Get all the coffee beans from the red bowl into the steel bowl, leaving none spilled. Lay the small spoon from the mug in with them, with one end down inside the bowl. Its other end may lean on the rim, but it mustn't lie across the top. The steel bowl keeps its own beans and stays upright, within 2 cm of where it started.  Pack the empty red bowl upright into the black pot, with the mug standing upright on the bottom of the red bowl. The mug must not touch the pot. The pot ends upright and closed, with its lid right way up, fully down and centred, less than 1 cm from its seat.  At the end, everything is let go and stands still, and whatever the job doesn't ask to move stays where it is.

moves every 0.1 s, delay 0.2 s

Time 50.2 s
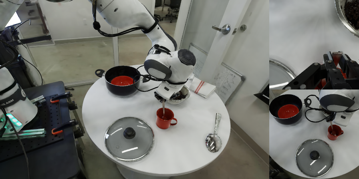C539 R542635392496594535599500510016e449503371

R500499500500500500484
R500493503500500500484
R499487505
R499477510
R497469514
R495458520497496499490
R493451524495492499490
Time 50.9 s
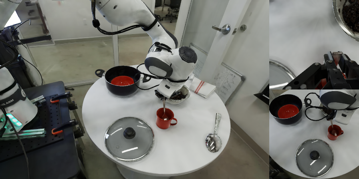C539 R543630394497593536599499511015e447501371

R492454529492479496490
R493460531490469493490
R495475535488460490490
R498487539487454488490
R502503541487451488490
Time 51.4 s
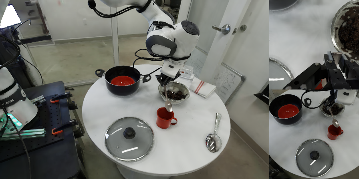C539 R542614405494595531595495532015e443494374

R506514543487450488490
R510525541487450487490
R514534538488449487490
R517541535488450486490
R519545532489451486490
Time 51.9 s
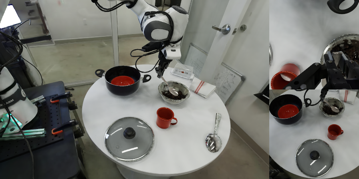C539 R539613420494599513558493581015e440495381

R519550528491460487490
R519554525492467489490
R517551518495479492490
R517547512497487494490
R516537508498493495490
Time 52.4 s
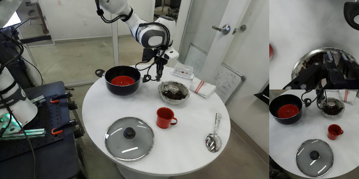C539 R539628429502600502510498600015e442504388

R516529506499496495490
R515519506499497496490
R515512506499497496490
R513507505499497496522
R510505504499497496522
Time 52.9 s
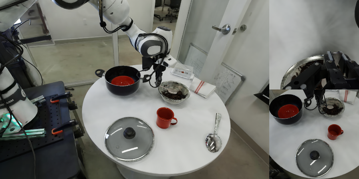C539 R540638430503600500503499600015e445511391

R509506503499498496522
R509506503499498496513
R509506503499498497500
R508506503499498497500
R508506503499498497500
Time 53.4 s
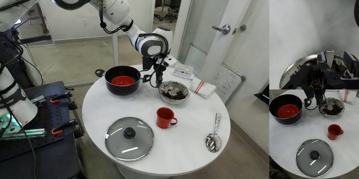C539 R541638431503600501503499600037e445512391

R508506503499498497500
R506506503
R504505503
R503503502
hold
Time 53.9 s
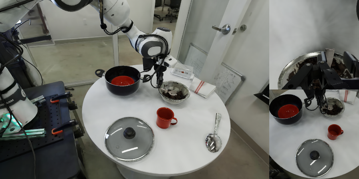C539 R542639431506600500501500600037e445513391

hold
R500498499
R499498498
R498499499
R498499499
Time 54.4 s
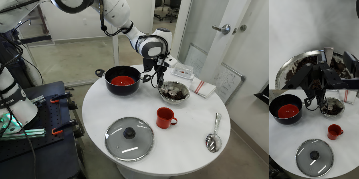C539 R543640432507600500501500600037e445514391

R498499499
R498499499
R498499499
R498499499
R497499499
R497499499
R497499499
R497499499
R497499499
R497499499
R497492499
R498485500
R498465497
R498447495
R497440477500501502500
R496439461500502503500
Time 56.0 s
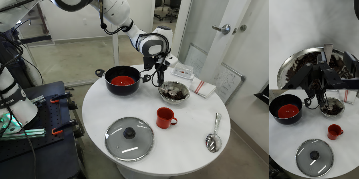C539 R544636431507600500501500600037e445511391

R496460435500502504500
R496482416501502505500
R496503410501501505500
R496516413502501505500
R497519431503501504500
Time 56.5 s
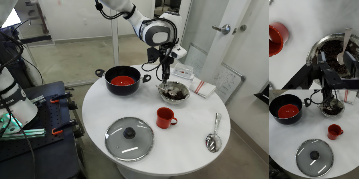C539 R546619413504600498505502600037e442499384

R499518448504501502500
R501512469504500500500
R503508483503499499500
R504505496503499498500
R505502503503499498500
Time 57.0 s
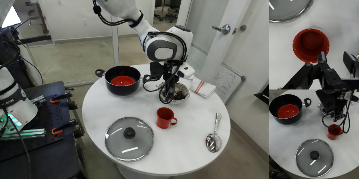C539 R544626386498600497507503600037e445498374

R506502505503499498500
R506501505503499498500
R506501505503499498500
R506501505503499498500
R505502505503499498500
R504502503
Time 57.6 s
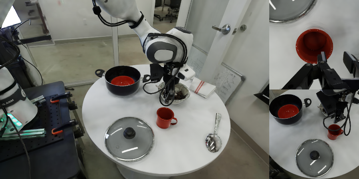C539 R544626385498600498507502600037e445498373

R502502502
R501502500
R501502500
hold
hold
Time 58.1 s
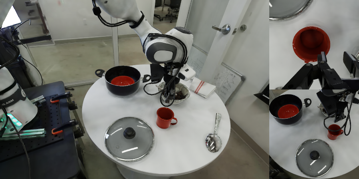C539 R545626386499600500506500600037e445498373

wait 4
R500506500
R500513500
R500529500
R500542500
R501547500
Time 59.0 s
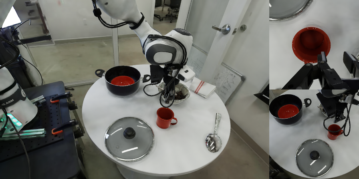C539 R545629386499600500506500600037e447500373

R503547500
R506536500
R508525501
R508513502
R508504502
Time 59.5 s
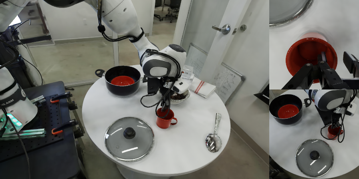C539 R543644385499600500506500600037e450507374

R507500502
R506499502
R505499501500500500463
R504500501500500500463
R503501501500500500466
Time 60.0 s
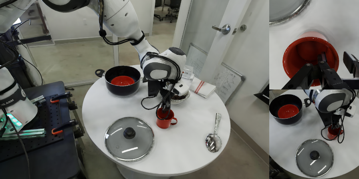C539 R544646386499600500506500600035e451509374

R501501500500500500476
R500501500500500501486
R500500500500500501495
hold
R498502500
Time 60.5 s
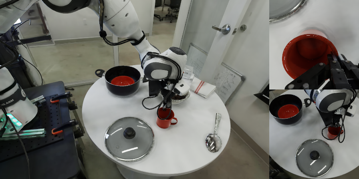C539 R545646386500600500506500600004e451510374

R498502500
R498502500
R498502500
R498502500
R498502500
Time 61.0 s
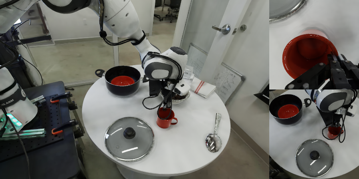C539 R545645386500600500506500600004e451510374

R498502500
R496496503
R495489506
R490475514
R485460523
R471444539500499500496
R458432549499499499496
R443429557499498500496
R432432560498498500496
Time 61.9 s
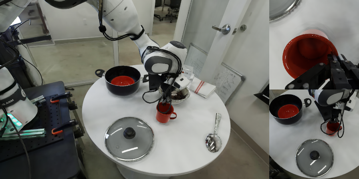C539 R544639394499600501504499600004e448506376

R425440558498497500496
R423447555497497499496
R422454553497497499496
R422459552497497498496
R423465553497497498496
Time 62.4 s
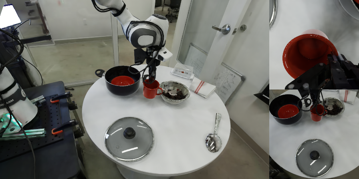C539 R524621422498600503498497600004e434490384

R424469554497497498496
R429475551498497497496
R434480548498497497496
R445487537498498497496
R456492529498499497496
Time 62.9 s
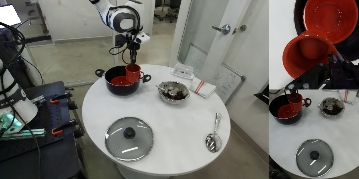C539 R498613448497600501491499600004e421481390

R472497514499500497496
R484500504499500496496
R494499496499501496496
R499497494499501496496
R501495494500501495496
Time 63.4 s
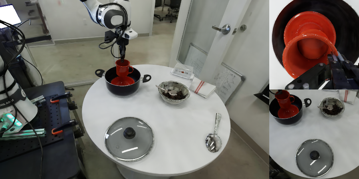C539 R483614460496600500488499599004e416480394

R502494495500501495496
R502494495500501495496
R501494495500501496496
R500494495500501497496
R498493495
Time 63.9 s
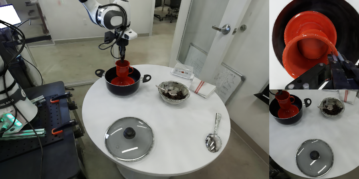C539 R483615460497600500488500599004e416480394

R498493496
R498494497
R499496499
hold
hold
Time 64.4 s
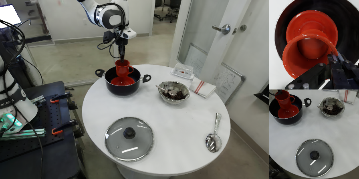C539 R483613458499600500488500599004e414478393

R501502500
R501502500
R501502501
R501502501
R501502501
R501502501
R501502501
R501502501
R501502501
R501502501
R501501502
R501501502
R501500502
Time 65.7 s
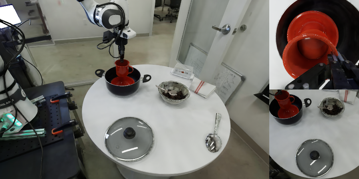C539 R483613458499600500489500599004e414478393

R501500502
R501500502
R503505503
R504511504
R504528505
R505544506
R504554505
R502559505
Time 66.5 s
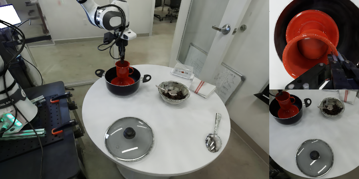C539 R484618458499600499488501599004e416481395

R501550505
R501540506
R501528506
R501521506
R501518506
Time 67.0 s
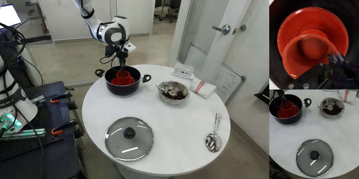C539 R484635458500600498488502599004e421490401

R500517505
R500516504
R500515504
R500511504
R500506504
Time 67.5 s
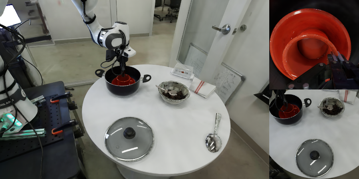C539 R484642459500600498488502599004e423495404

R498503501502501501530
R496502497502501501530
R496502497502501501529
R496502497502501501519
R495502497502501501510
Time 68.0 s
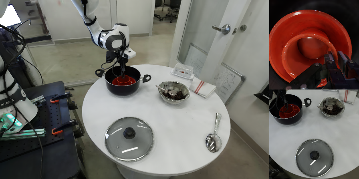C539 R484644459501600498488502599019e424496405

R495501497
R495501497
R496500498
R497499499
R498498500
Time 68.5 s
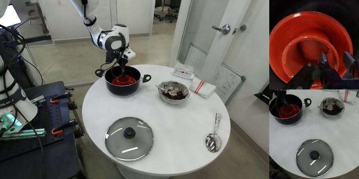C539 R484645458500600499489501599034e424496405

R499497500
R499497500
R499497500
R499497500
R499497499
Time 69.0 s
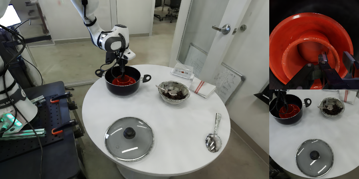C539 R483645458500600500489500599034e424496404

R499498499
hold
hold
hold
hold
hold
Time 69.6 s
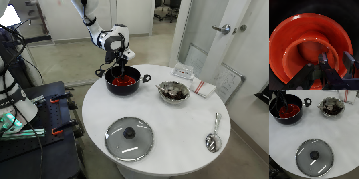C539 R483644458500600500489500599034e424495404

R501493500
R501486500
R500470499
R499457497
R501453478
R503454460
R507464432498502501532
R509473412498502501532
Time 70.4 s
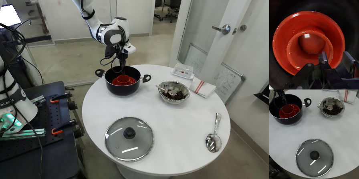C539 R484634458500600501489499599034e422489400

R510482399498503501530
R511487396499503501520
R511491399501503500511
R511494402501503499500
R512496404501503499500
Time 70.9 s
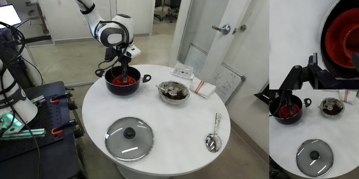C539 R489626426499600499492501600065e420478385

R513497405501503499500
R515498406501503498500
R517498407501503498500
R517499411501503498500
R517499417500503498500
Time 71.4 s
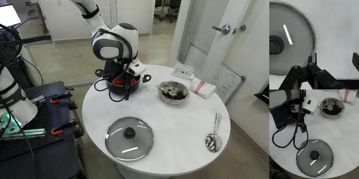C539 R494626388498600500496500600066e422473371

R516499431500502498500
R515499443
R513499461500501498500
R512500474
R512499486
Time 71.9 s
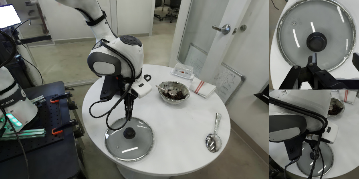C539 R497626358498600500500500600066e424473361

R511499494
R511499498
R511499499
R511499499
R511499499
R510500499
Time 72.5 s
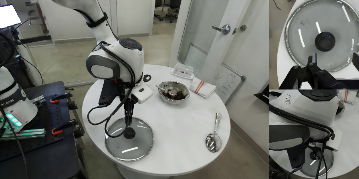C539 R497626353498600500500500600066e425473359

R508500499
R506502499
R503503498
R501504499
R500504499
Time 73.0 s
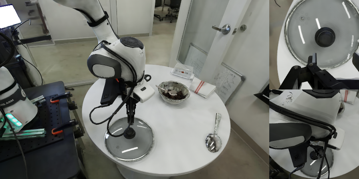C539 R500625353500600500500500600066e425473359

R500503500
hold
hold
hold
hold
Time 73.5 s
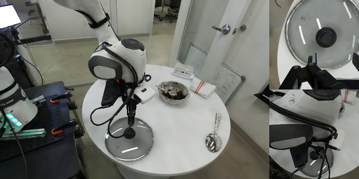C539 R500626353500600500500500600066e426474359

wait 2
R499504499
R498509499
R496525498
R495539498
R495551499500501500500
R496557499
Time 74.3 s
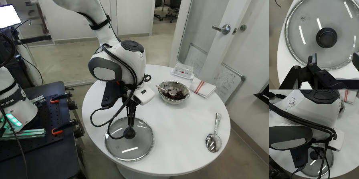C539 R500630352500600500500500600066e429477360

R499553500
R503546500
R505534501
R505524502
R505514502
